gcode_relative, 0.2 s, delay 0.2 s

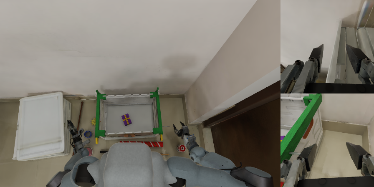R 310 -333 331, 78 26 -57, 31 -95 0, 60. L 342 556 231, 87 46 18, 18 5 -98, 42. Camera 65 -25 1568, 37 -1 -93, 0 -100 2

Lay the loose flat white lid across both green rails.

T1 G91 G1 X0.0 Y0.0 Z0.0 A0.0 B0.0 C0.0 S60.5
T2 G91 G1 X4.0 Y3.3 Z0.5 A-0.2 B1.5 C1.9 S41.8
